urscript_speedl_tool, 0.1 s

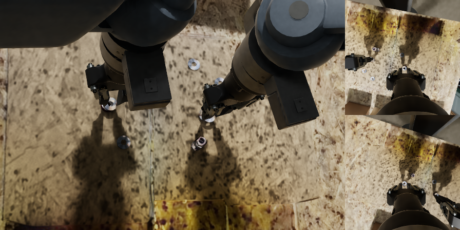R 237 677 251, 0 100 0, -95 0 -32, 20. L 72 677 258, 0 100 0, -98 0 -21, 21. Camera 700, 23 91 33, 97 -25 0

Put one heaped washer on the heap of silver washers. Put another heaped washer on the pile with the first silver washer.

speedl(in_tool([-0.012, 0.008, 0.006, 0.00, 0.00, 0.00]), a=5) # right
rq_move(234) # right
speedl(in_tool([-0.003, 0.015, -0.001, 0.00, 0.00, 0.00]), a=5) # left
rq_move(234) # left
